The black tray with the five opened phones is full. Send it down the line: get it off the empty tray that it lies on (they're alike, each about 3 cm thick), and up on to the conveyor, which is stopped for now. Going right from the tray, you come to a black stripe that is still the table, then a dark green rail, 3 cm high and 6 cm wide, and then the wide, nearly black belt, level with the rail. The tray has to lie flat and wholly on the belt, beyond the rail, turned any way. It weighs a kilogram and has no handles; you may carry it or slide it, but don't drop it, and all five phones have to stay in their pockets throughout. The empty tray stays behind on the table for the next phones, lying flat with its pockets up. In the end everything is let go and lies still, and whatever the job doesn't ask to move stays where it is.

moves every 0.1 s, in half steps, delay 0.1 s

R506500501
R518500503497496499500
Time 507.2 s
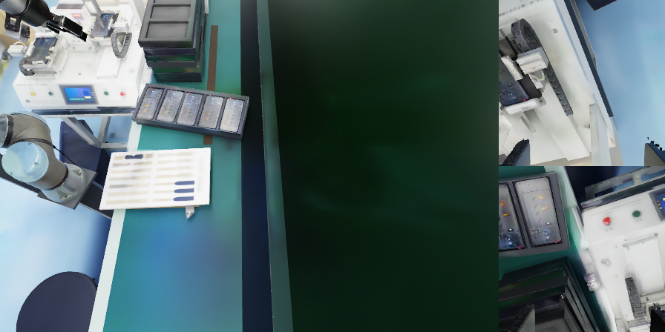C565 R365641423512589544405498531088 L221636472518587546406502533088

R542498506496492498500
R566498510493486497500
R589500512492482498500
R609504511490478499500
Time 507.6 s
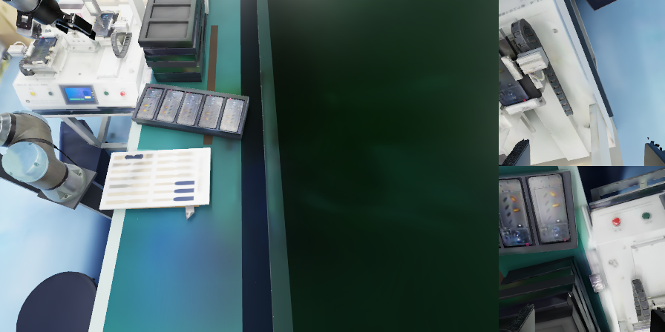C565 R373641424511590542403500525088 L221636472518587546406502533088

R629512508490474499500
R645520505491470501500
R659532501491468501500
R673544492494466502500
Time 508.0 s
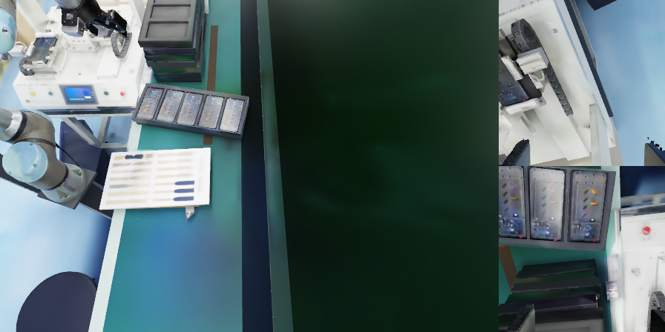C565 R401644425503593537400501506088 L221636472518587546406502533088

R682558484494466502500
R687570473497464502500
R685584463497462502500
R682596450499462503500
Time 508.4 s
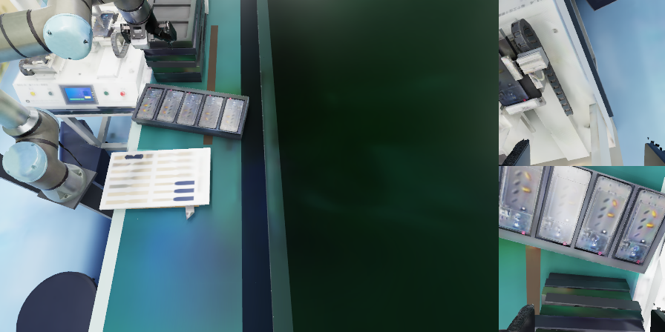C565 R430654422495594534401500487088 L221636472518587546406502533088

R675608443502464503500
R665618435505466504500
R650620433507466503500
R635622428507468503500
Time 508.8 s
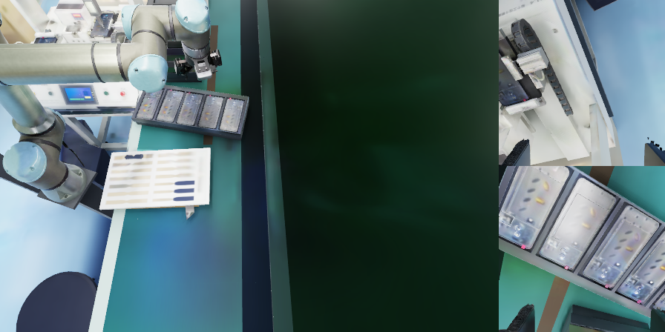C565 R461674412486593533406498465088 L221636472518587546406502533088

R617620430507472503500
R599614432507476503500
R580600440508478502500
R562584449508482502500
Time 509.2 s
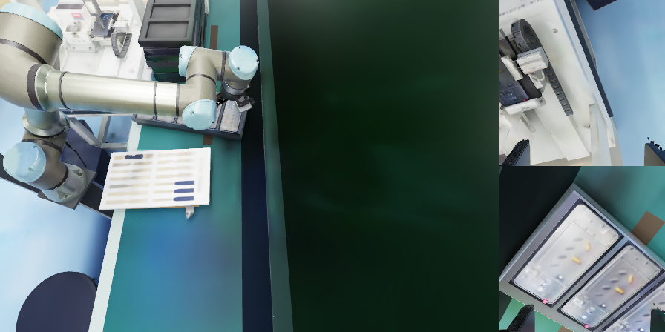C565 R483697398478591534415499448088 L221636472518587546406502533088

R542564461506488501500
R525540477503492501500
R510518489
R505506497
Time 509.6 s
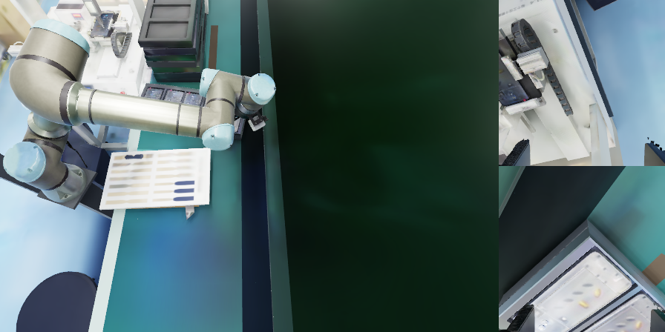C565 R489706393475590535418500442088 L221636472518587546406502533088

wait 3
L509500504
L540504515497504495500
L586508531492508491500
L637514543487512487500
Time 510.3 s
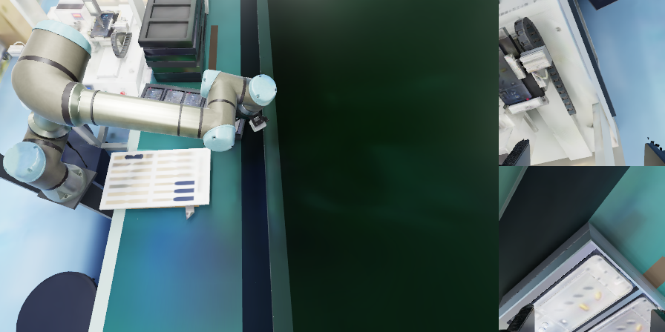C565 R489706393475590535418500442088 L225636474519587545406503534088

L680522549483514485500
L720536547479516482500
L751552537477520482500
L779570521472522482500
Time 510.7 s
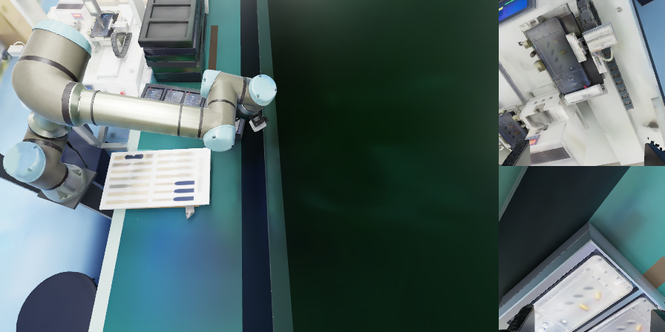C565 R489706393475590535418500442088 L264643483533589530411518543088

L795590497469522482500
L694564492478514488500
L693576472477514491500
L716596452473516491500
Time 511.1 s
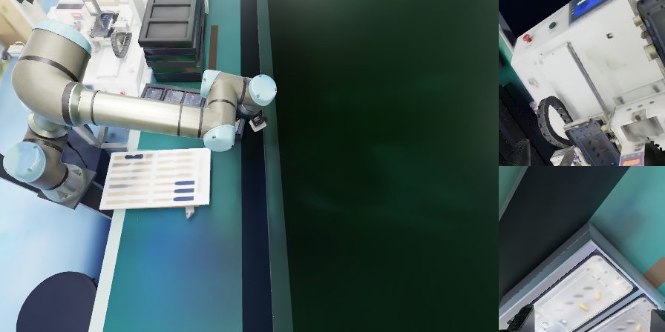C565 R489706393475590535418500442088 L302655482543589514418532548088

L691588454477514493500
L677594439477514493500
L683608419475514494500
L664598426478514495500
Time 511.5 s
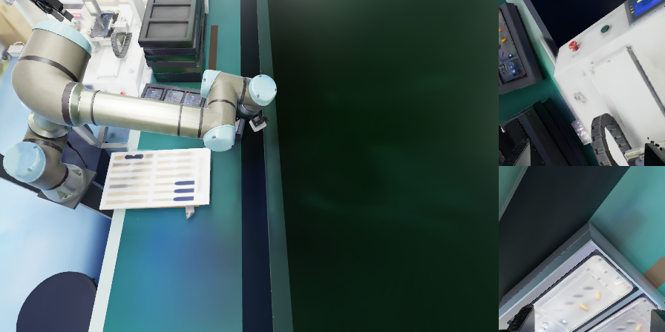C565 R489706393475590535418500442088 L336671473547588497424543549088

L641600420480512498500
L633604411480512498500
L665640376473516498500
L624618390477512501500
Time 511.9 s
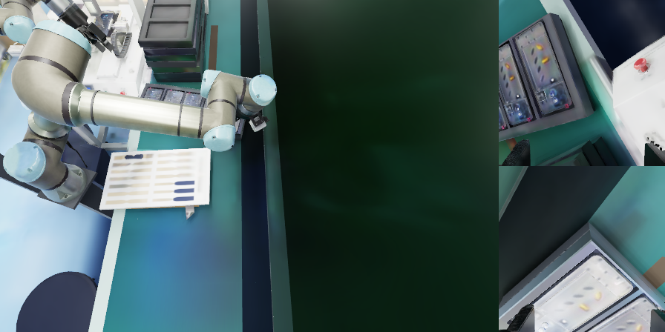C565 R489706393475590535418500442088 L365692456547586480429551549088

L589592413482510502500
L553556445488506500500
L523526476
L506506494
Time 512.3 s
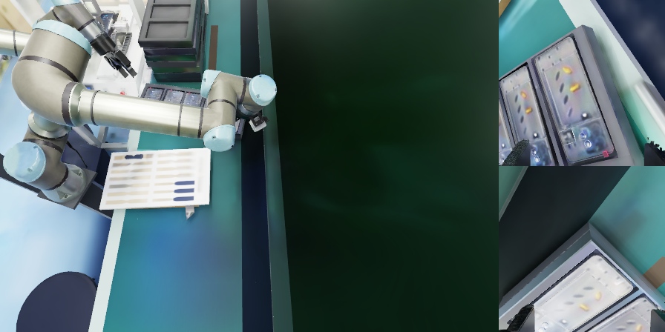C565 R489706393475590535418500442088 L380707442546583468432556547088

hold
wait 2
R500512500495500496500 L505512497
R502524499488502493500 L510522496501500502500
R499534498485502491500 L511530495
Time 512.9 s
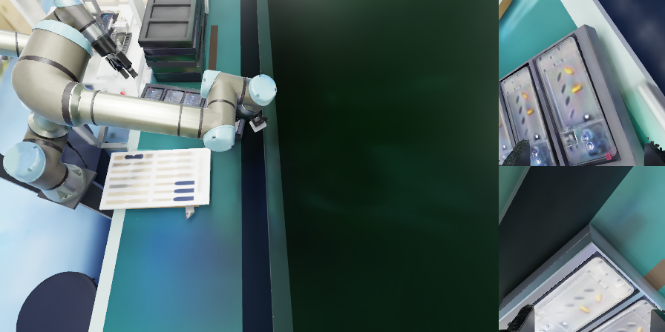C565 R489708392477592533418500442088 L381709441546583468432556547088

R499526498486500490500 L511526498
R499526498486500490500 L511526498
R500526500486500490500 L511528498501500502500
R500528500484500489500 L512528500
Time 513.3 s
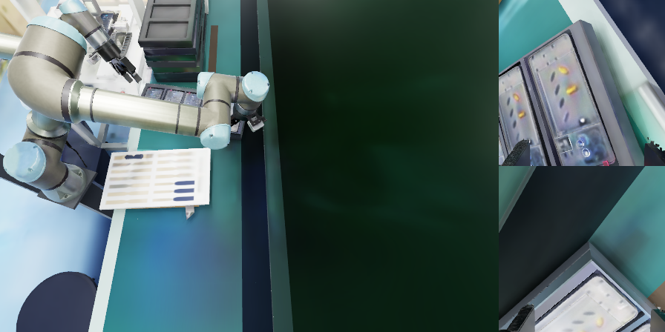C565 R489713392482595526418500443088 L383713441545583468432555548088

R499526498486500490500 L512524500
R499526498486500490500 L511526498501500502500
R499526498486502490500 L511526498
R500528500484500489500 L512530497
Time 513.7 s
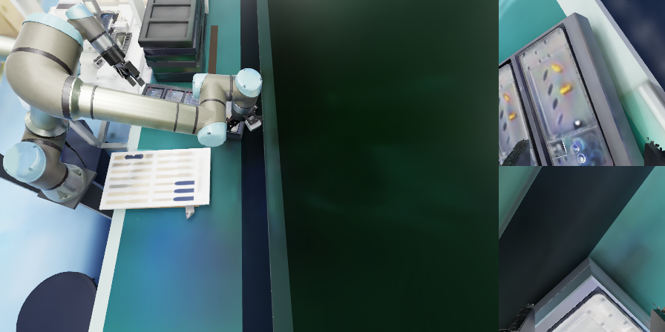C565 R490720391489598516418500443088 L385719440544584468431554548088

R499526498485500491500 L512526500
R499526498486500490500 L511524498503500501500
R499526498487500491500 L509522499
R500524500487500491500 L511522498
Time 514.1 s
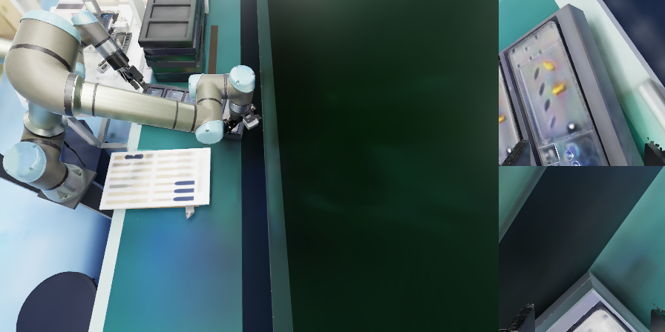C565 R490724391494600508418500443088 L386723440544584469431554548088

R500518500488500493500 L509520499
R497522499491502494500 L509518499
R497518499495500496500 L504512500501500502500
R498516501 L504510500
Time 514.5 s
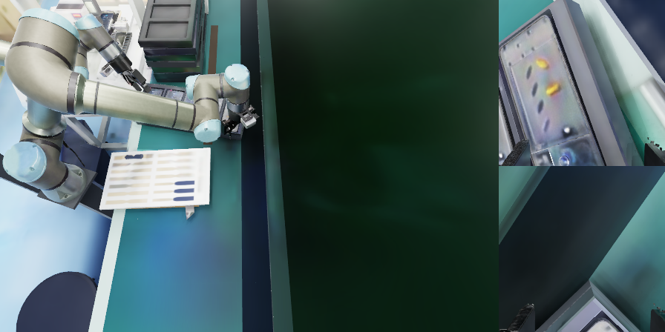C565 R490727390499600501418500443088 L387727440543585469431553549088

R498514501 L504506500
R498516501 L506508501
R498516501 L506506501
R498512501 L504506502
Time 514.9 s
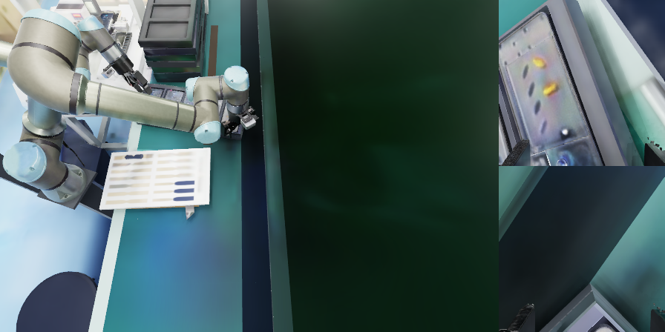C565 R490730391500600501418500443088 L388728439543585470430553549088

R496510500498500501486 L503504501
R496510500498500501487 L503502501
R497512502500500500487 L503502501
R498510501
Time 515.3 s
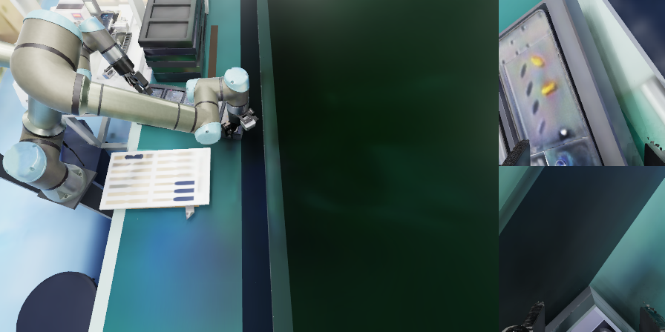C565 R490732390500600500418500443074 L388729439543585470430553549088

R498508501 L503502501
R497506499
R498504501500500500492 L504498500
R498500501500500500492 L506496501
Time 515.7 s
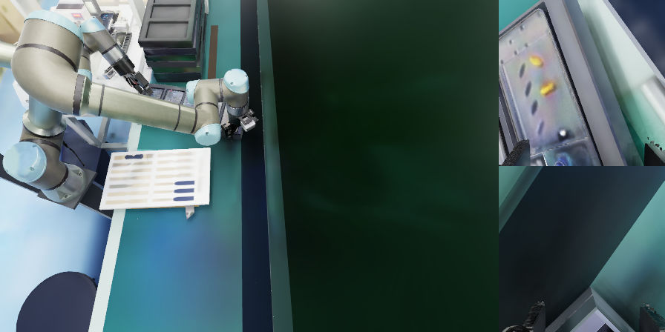C565 R490733391500600500418500443074 L389730439543585470430553549088

R498498501500500500487 L507496500
R498496501500500500495 L506496501
R498494501500500500489 L504496500
R498494501500500500494 L504496500
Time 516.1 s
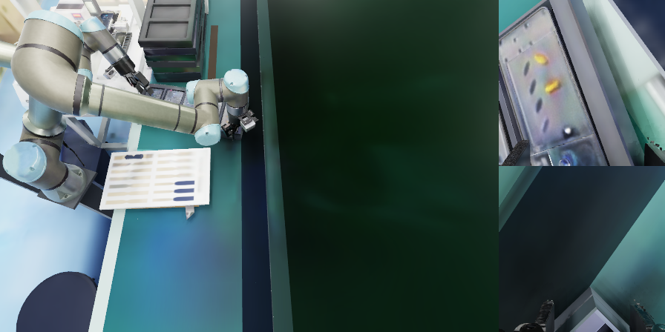C565 R490733391500600500418500443061 L390729439543585470430553549088

R498492501500500500489 L504498500
R500492500500500500494 L503498501
R500490500500500500489
R499490503500500500490
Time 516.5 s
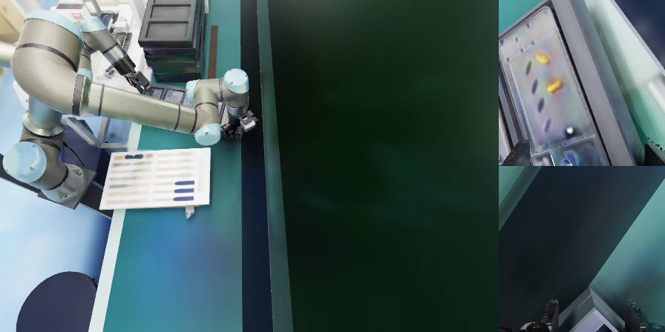C565 R490732390500600500418500443053 L390729439543585470430552549088

R498492504500500500486
R498492504500500500487
R499492503500500500479
R499492503500500500479
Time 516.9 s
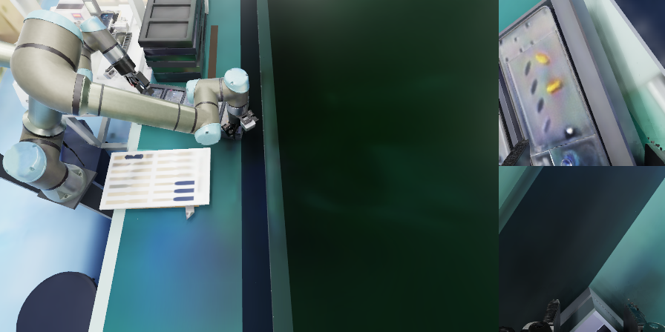C565 R490732390500600500418500443052 L390729439543585470430552549088

R498494504500500500463
R498494504500500500464
R498494504500500500465
R498494504500500500465
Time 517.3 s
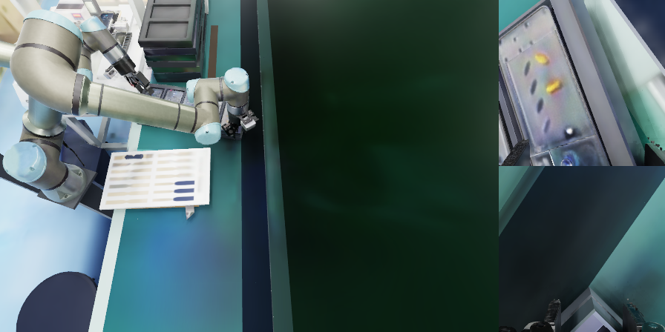C565 R490731390500600500418500443051 L390729439543585470430552549088

R498496504
R498496504
R498496504
R498496504
R498496504
R498496504
R496494505 L503492501
R495494503 L503488501
R495486503 L503480501
R495482503 L503472498
R501476502 L508462495500500496500
R504476500502498499490 L511460488
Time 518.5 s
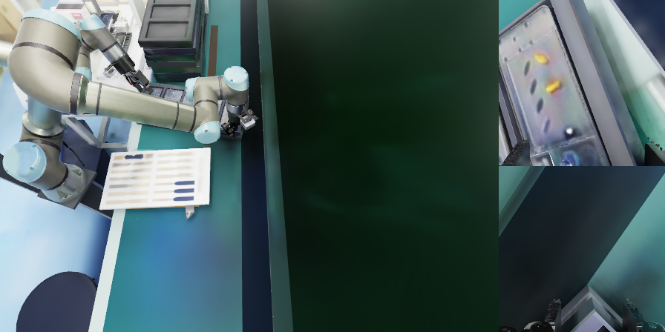C565 R490730390500600500418499443051 L389727439542585470430552549088

R514480496502496499490 L518464479496502493500
R520486494 L521472473496502493500
R525490494501496502490 L524476471495504492500
R516498495 L520484475497502492500
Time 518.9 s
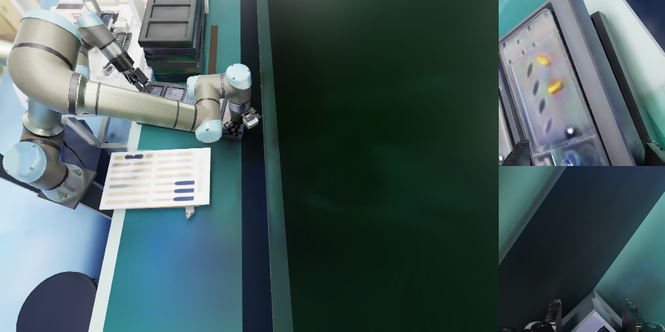C565 R493726389501600500419501442050 L392722436544584468431555548088

R517498496501496502490 L520488475496502493500
R518502495500494500490 L521490473496502493500
R525502494501494502490 L523492466495504492500
R523502492501494502490 L523490466496504490500
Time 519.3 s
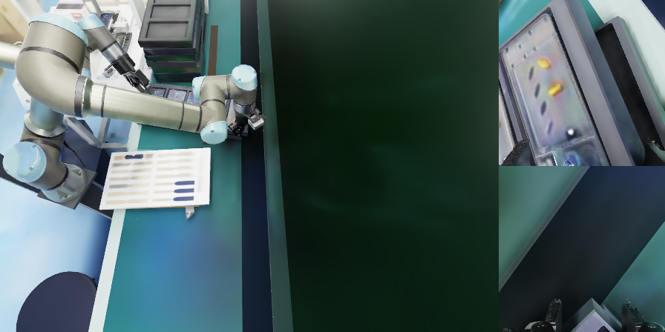C565 R497726387501600500420501440050 L395721432547581465434558547088

R523502492 L523490466495504492500
R520502494501496502490 L522492467495504492500
R522502493499496503490 L523490469495504492500
R522500493499494503490 L525490468495504492500
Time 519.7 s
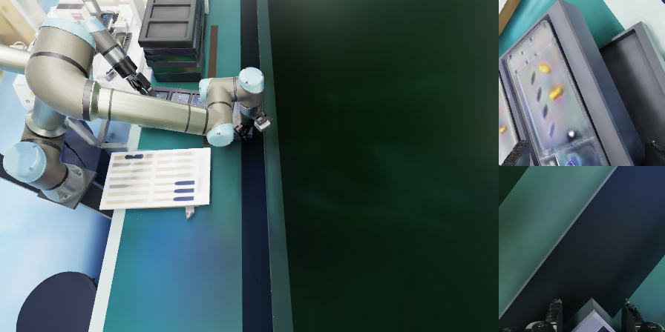C565 R502726385500600500422500438049 L398721427550578462437562547088

R522502493 L523490466495504492500
R522502493501496502490 L525490468495502492500
R522504493501496502490 L525488468495502492500
R522504493501494502490 L523490466495504492500
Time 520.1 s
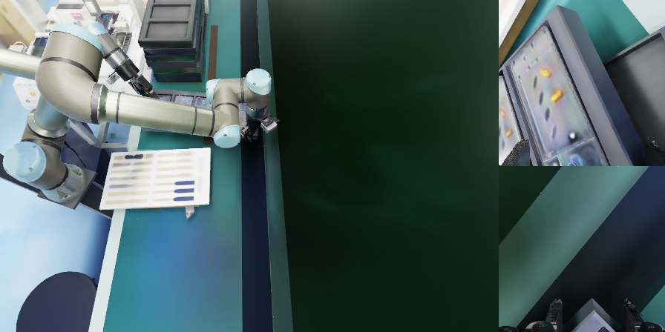C565 R507726383500600500423500436049 L401721422552575459440566545088

R522502493 L525488468495504492500
R522502493501494502490 L525488468495504492500
R520502494 L523488469495502492500
R520504494501494502490 L522490467495504492500
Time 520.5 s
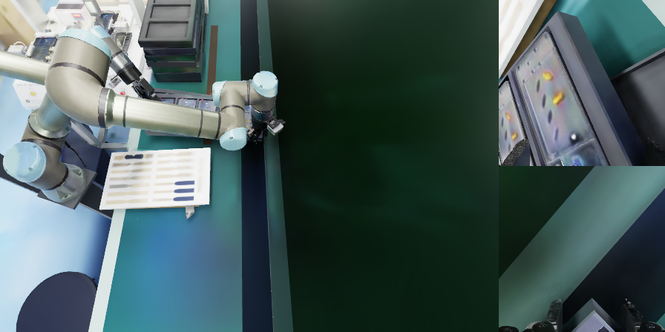C565 R513726381500600500426500433049 L405720417554571456444570544088

R520508494 L523494469495504492500
R522508493501494502490 L523496466495504492500
R522508493 L525494468495504492500
R520508494501494502490 L523494466495504492500
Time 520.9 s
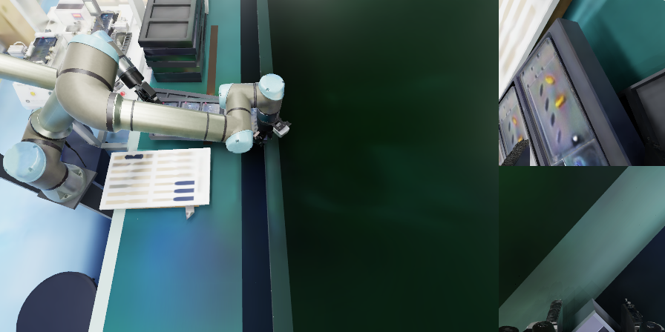C565 R517727379500600500427500432048 L408720412556568453447573542088

R513518499 L518502477496502493500
R506528501 L513510483498502494500
R498526504 L505510492
R496516505 L500506493
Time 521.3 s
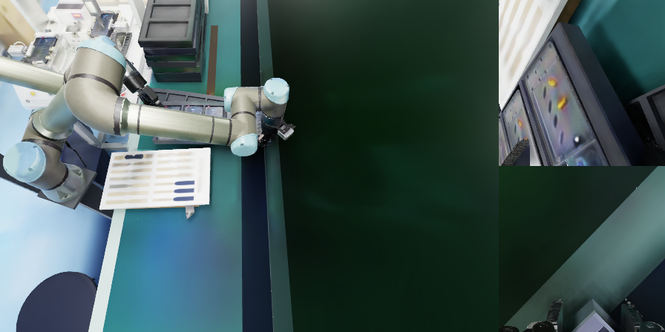C565 R521730377501600500428500430048 L411723409558565451450576542088

R493508504 L497500495
R493508504 L494502494
R495504503501500502514 L492502495
R496502505500500500508 L492500498
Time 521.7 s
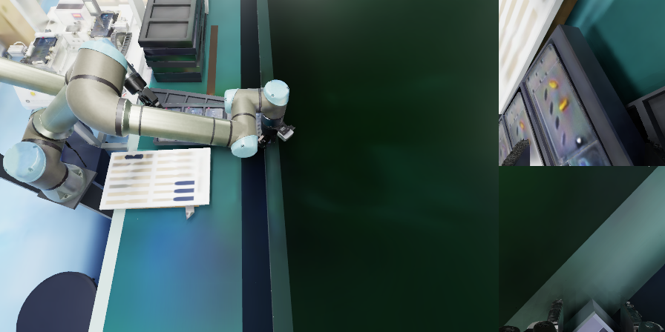C565 R520731378500600500428500430047 L410724408558565451450576542088

R498502504500500500540 L491496501
R499500503500500500536 L489494502
R503492501500500500530 L488488500
R503490501500500500517 L488482500
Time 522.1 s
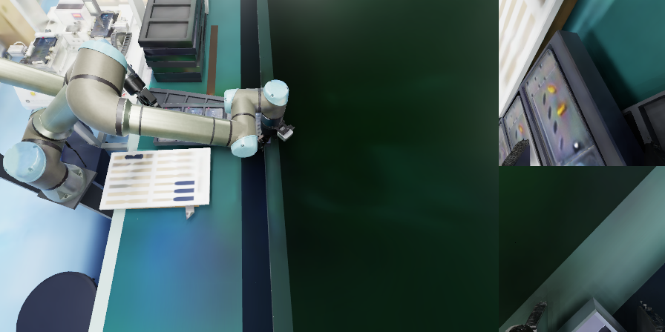C565 R520731378500600500428500430077 L408724408558565450451576542088

R503464501 L487460501
R503438501 L482446502
R503400501 L476416503
R503380501 L472400501
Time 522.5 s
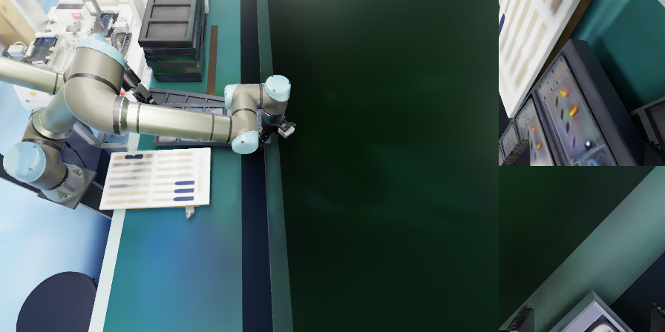C565 R520724378499600500428500430088 L406717408558565450451576542088

R500366500 L468384502
R500364500 L468380502
R500410500 L478420502
R501458502 L489464502
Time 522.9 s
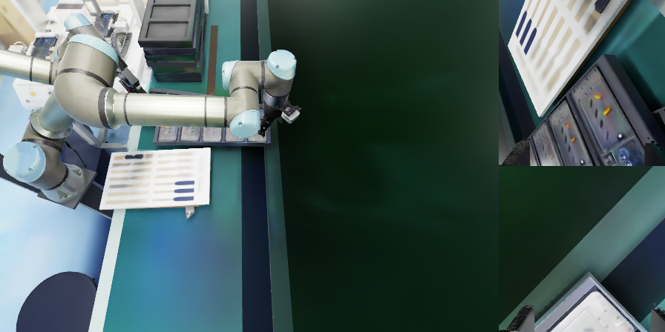C565 R521700378500600500428500430088 L400695408558565450451576542088

R500496500
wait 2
R492498503501502497500 L489496505
R483496504503504493500 L478490507
R474496504504508491500 L469486508
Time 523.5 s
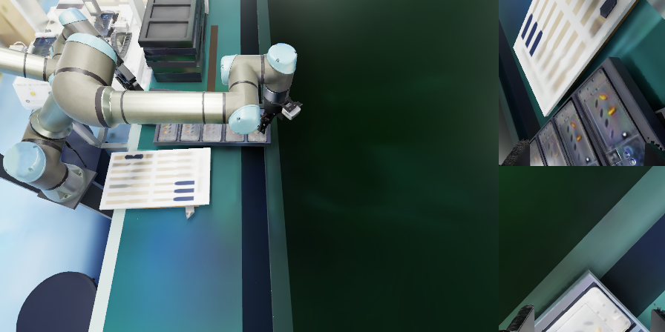C565 R519700378501600501428501431088 L398695409558565450451576542088

R474496504504508491500 L468486506
R476496503504508491500 L468486506
R485498502503504493500 L478488507
R482496502503504493500 L478488507
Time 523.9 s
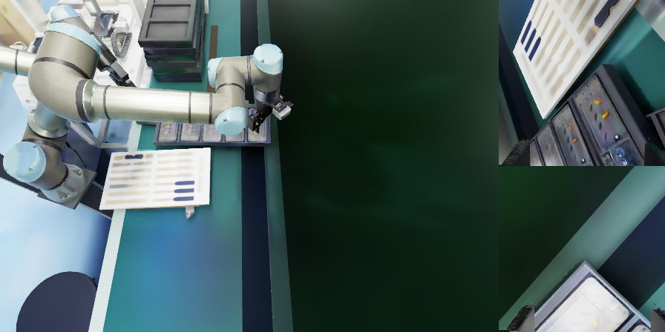C565 R516699379506600503425506434088 L394693410558565450451576542088

R478498502501504494500 L475490506
R468496506503506493500 L468486506
R468496506503506493500 L469486508
R469496508503506493500 L469486508
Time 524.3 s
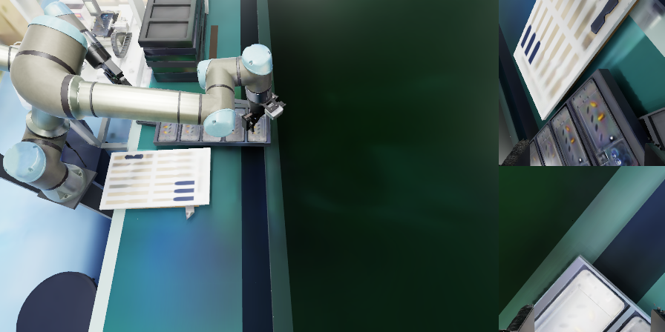C565 R511699379510599504424510436088 L389691411558565450451576542088

R468498506503506493500 L469488508
R469498508503506493500 L469486508
R474498504501504494500 L475490506
R477496505501504494500 L475488506
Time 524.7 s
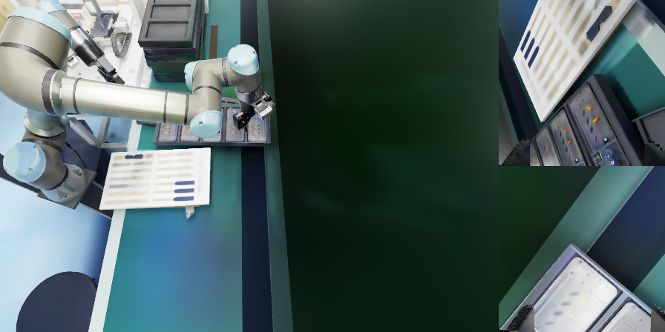C565 R506699381514599505422514439088 L384689412558565450451576542088

R474496504501504494500 L474490504
R468498506503504493500 L469486508
R468498506503504493500 L468486506
R468498506503506493500 L469486508
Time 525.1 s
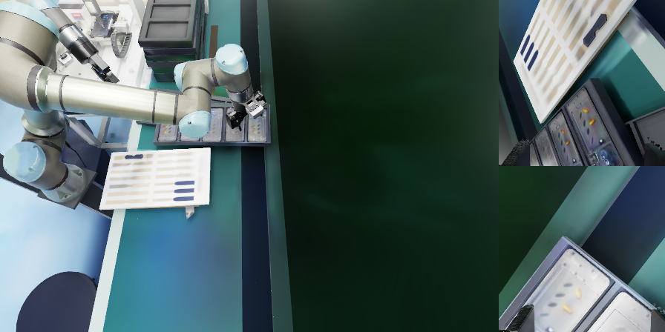C565 R500698381518598506421518442088 L378687413558565450451576542088

R468498506503506493500 L468486506
R468498506503506493500 L469488508
R477498505501504494500 L475490506
R477498505501504494500 L475490506
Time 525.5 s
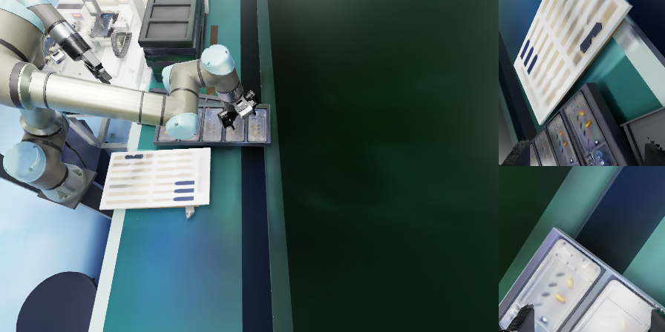C565 R495698382522597507420522445088 L374686414558565450451576542088

R474500504501504494500 L475488506
R468500506503504493500 L468486506
R468498506503504493500 L469488508
R468498506503506493500 L467488507
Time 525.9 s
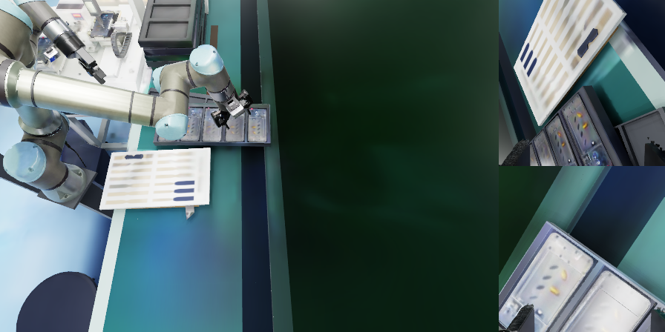C565 R490698383526596507419526447088 L368684415558565450451576542088

R468498506503506493500 L469488508
R468498506503506493500 L468486506
R475500506501504494500 L477490505
R475500506501504494500 L475490506
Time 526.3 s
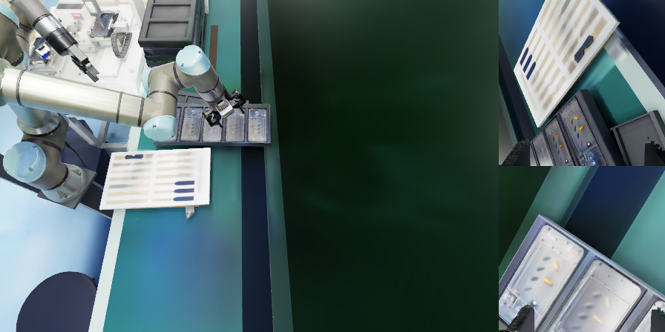C565 R484698384530595508418530451088 L363682417558565450451576542088

R474500504503504493500 L475490506
R467500504503504493500 L468486509
R468500506503506493500 L468486506
R468500506503506493500 L468486506
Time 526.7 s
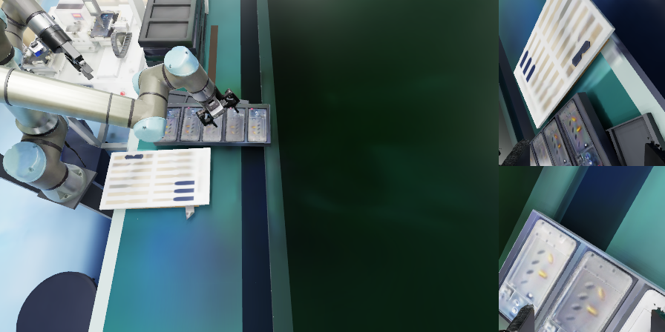C565 R480698385533594508418533453088 L359680418558565450451576542088

R470500505503506493500 L468488506
R468500506503504493500 L469488508
R477500505 L475490506
R474500504501504494500 L477490505
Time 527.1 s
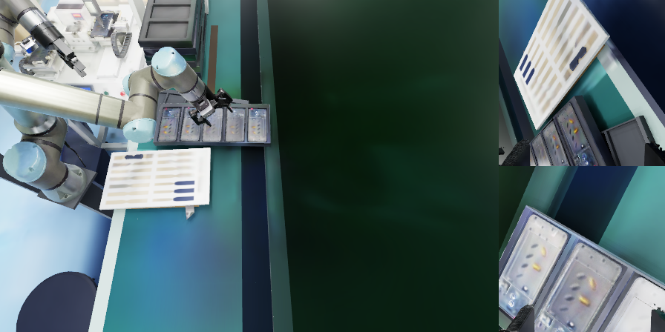C565 R475698386537592509418537456088 L353678419558565450451576542088

R474502504501504494500 L473490506
R467502504503506493500 L469488508
R470502505503506493500 L469488508
R468502506503506493500 L469488508
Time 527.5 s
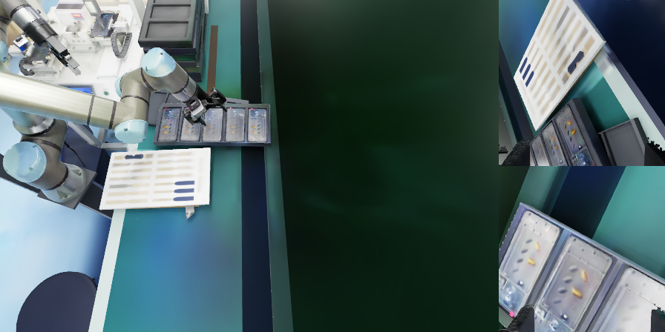C565 R470698386540591509418540459088 L349677420558565450451576542088

R468502506503506493500 L468488506
R467502504503504493500 L468486506
R476500503501504494500 L475490506
R476502503501504494500 L475490506
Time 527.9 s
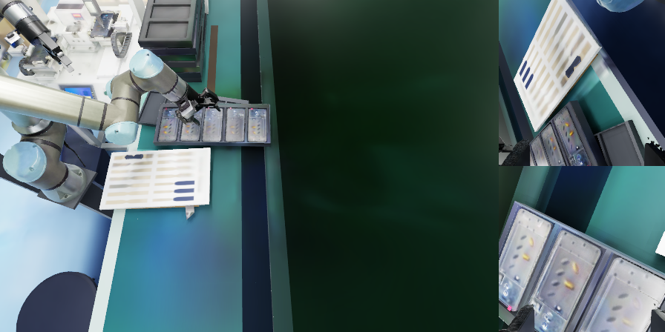C565 R464699387544589509419544462088 L343675421558565450451576542088

R474502504501506494500 L473490506
R467504504503506493500 L468486506
R468502506503504493500 L468488506
R468502506503504493500 L469488508
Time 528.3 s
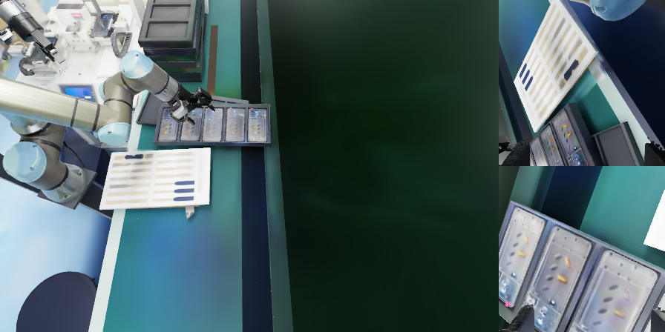C565 R459699388548587509419548466088 L338673422558565450451576542088

R468502506503504493500 L469488508
R468504506503506493500 L469488508
R476504503502504496500 L476490503
R476504503501504494500 L474490504
